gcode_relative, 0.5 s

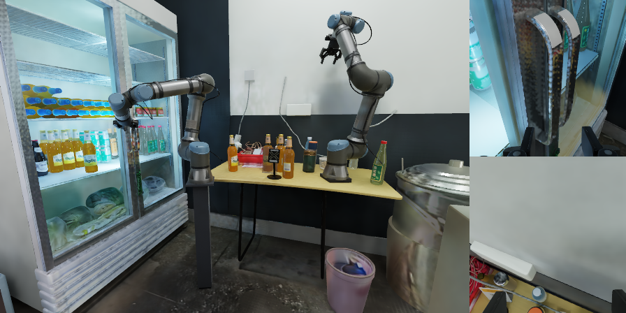R 339 -487 705, 55 4 -83, 2 -100 -3, 87. L 111 869 274, 84 19 -50, 22 -98 0, 45. Camera -1278 287 362, 98 -6 -20, -6 -100 -1

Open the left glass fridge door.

T2 G91 G1 X38.0 Y12.4 Z-16.3 A-0.5 B3.2 C-1.9 S44.0
